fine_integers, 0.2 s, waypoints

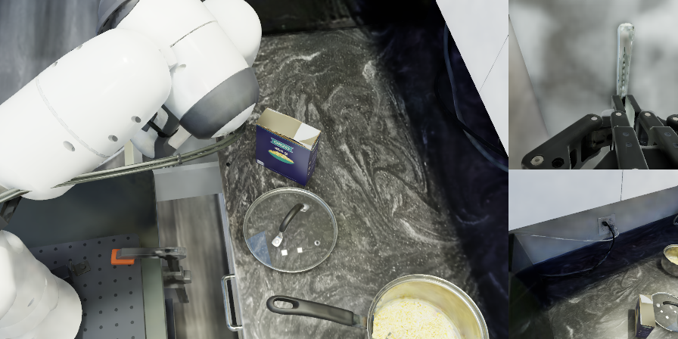R 243 458 -156, 5 15 -99, 96 -29 0, 8. Camera 286 -337 943, 9 52 -85, 98 -18 0
24256,45819,-15632,-24466,-18122,-1949,847

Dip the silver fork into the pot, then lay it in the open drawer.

24256,45819,-15632,-24466,-18122,-1949,2612
